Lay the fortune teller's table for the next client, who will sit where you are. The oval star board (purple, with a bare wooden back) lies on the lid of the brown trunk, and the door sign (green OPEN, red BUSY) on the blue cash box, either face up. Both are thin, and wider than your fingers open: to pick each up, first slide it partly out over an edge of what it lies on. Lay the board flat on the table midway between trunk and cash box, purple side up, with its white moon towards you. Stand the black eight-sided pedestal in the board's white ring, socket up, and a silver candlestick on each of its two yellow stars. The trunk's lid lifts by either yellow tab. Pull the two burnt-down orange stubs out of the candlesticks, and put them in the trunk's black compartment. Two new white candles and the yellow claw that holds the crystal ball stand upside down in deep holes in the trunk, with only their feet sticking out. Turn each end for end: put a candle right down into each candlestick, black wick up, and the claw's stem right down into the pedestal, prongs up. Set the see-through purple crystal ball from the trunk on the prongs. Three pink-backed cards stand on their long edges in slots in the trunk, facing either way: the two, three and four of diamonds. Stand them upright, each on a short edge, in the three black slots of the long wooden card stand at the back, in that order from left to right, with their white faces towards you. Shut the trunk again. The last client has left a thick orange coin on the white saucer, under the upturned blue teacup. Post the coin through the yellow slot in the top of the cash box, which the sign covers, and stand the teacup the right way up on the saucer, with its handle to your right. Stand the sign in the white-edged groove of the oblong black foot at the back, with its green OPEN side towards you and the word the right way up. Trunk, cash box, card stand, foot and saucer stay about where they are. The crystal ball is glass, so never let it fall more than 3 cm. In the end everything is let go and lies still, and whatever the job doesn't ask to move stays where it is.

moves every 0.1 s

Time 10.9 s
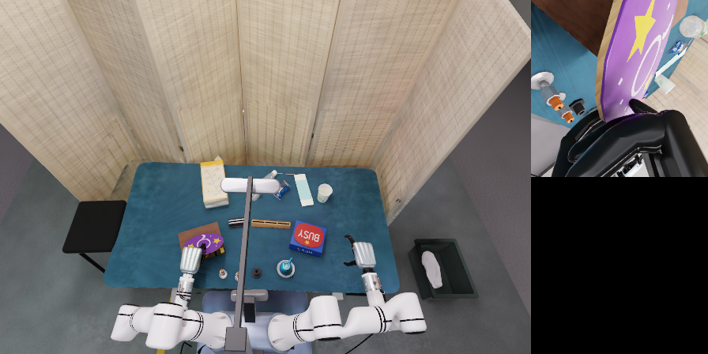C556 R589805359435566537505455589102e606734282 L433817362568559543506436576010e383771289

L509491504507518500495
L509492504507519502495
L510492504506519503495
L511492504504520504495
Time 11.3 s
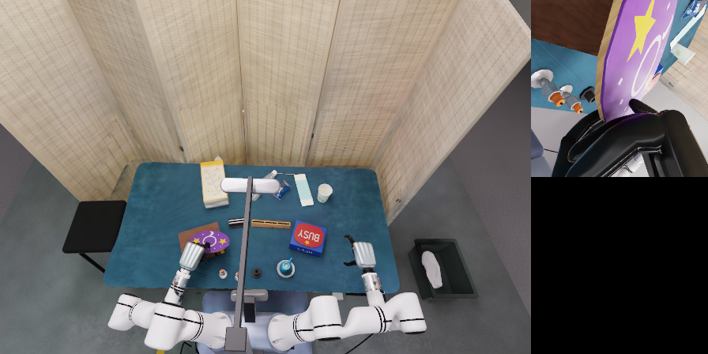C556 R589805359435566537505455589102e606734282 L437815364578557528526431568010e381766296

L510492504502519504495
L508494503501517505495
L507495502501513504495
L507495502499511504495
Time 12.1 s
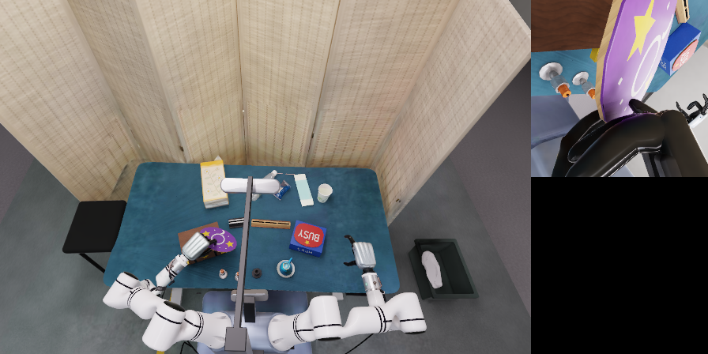C556 R589805359435566537505455589102e606734282 L443812366577564498554438557010e380755310

L503497499499504502495
L502497499
L501497498
L501497499
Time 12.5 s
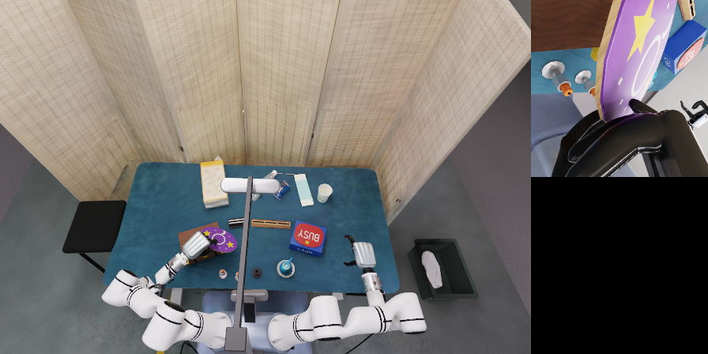C556 R589805359435566537505455589102e606734282 L443812366575565495556439556010e380753311

L501497499
L501498499
L501498499
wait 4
R495500500498499502491 L502499500502502502495
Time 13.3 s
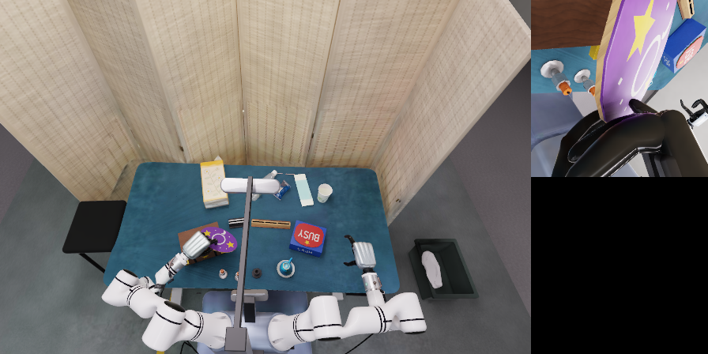C556 R588805359434566536505456590101e606733283 L443812366575566495557439555010e380753311

R491500501496499504491 L503499499504503503495
R482501502493498509489 L507498499508506507495
R475502502490497513494 L510497498510507510495
R471502502488497514490 L512496498511509511495
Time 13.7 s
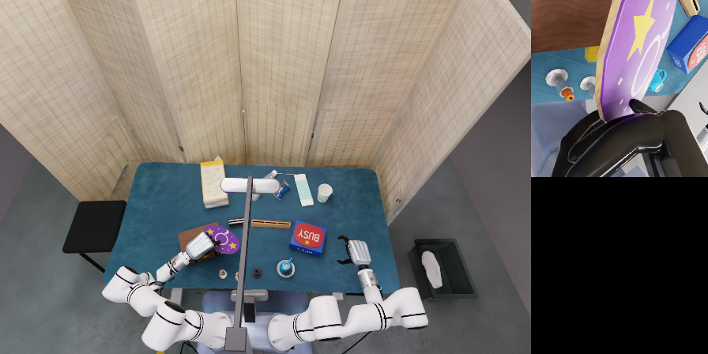C556 R580805360424559527508467594086e606728286 L447810366567574498568440542010e381751314

R470502502487497514493 L512496497512509511495
R469502503487497514489 L513496498512510511495
R470502503487497514493 L514496497512511511495
R470502502487498514489 L513496498512511511495
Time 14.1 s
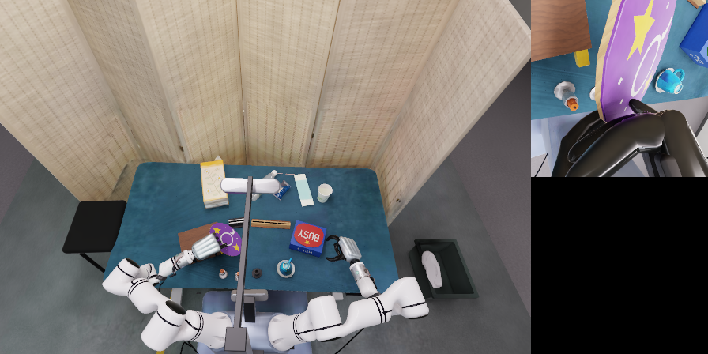C556 R567806361412546514509487599068e604722292 L452809365554584503582446521010e382746319

R470503502486499514493 L514496497512511510495
R469503502486499515490 L514496497512511509495
R469502502487499514493 L515496497512512509495
R469502502487499514489 L515495497513512509495
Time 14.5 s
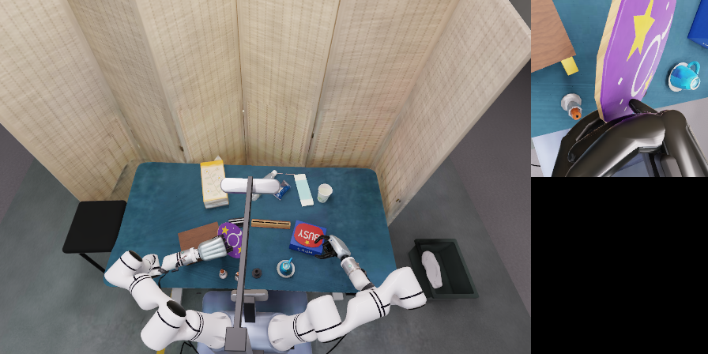C556 R555807361404528506509509599051e602719298 L458807364544589511590456498010e385741324

R468502503487499515493 L516495497513513508495
R468502503487499514492 L517495497511514507495
R467502503487499514495 L517495498512514507495
R467502503486500514500 L517495498512514507495
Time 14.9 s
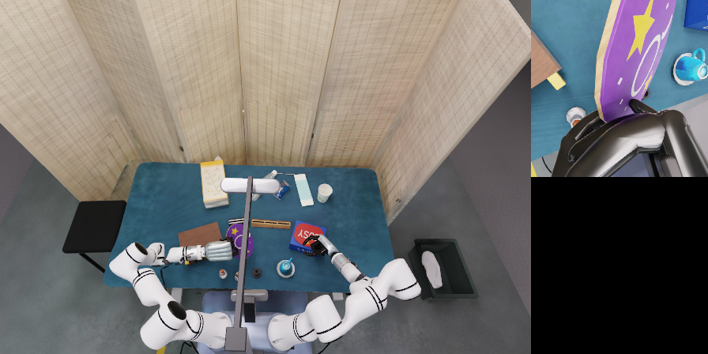C556 R542807362400507503505530595039e600718304 L465805362538591518591468473010e390736329

R467502502487499514500 L518495497511515507495
R467502503487499514500 L519494498511516506495
R466503502487499514500 L520493498511516505495
R467502502487498513500 L521493498509516504495
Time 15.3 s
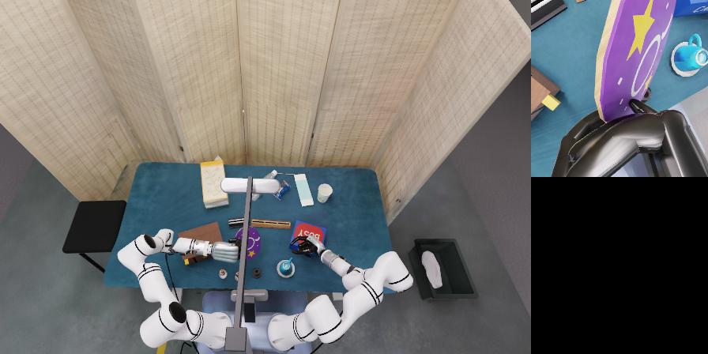C556 R529808363401486504497549587039e597721310 L473802361535591524584481450010e397732335

R471502501489498511500 L520494497507515503495
R478502501493498507500 L515495498505511502495
R482501500495499505500 L513496498503509501495
R485499501496499504500 L512497498503508501495
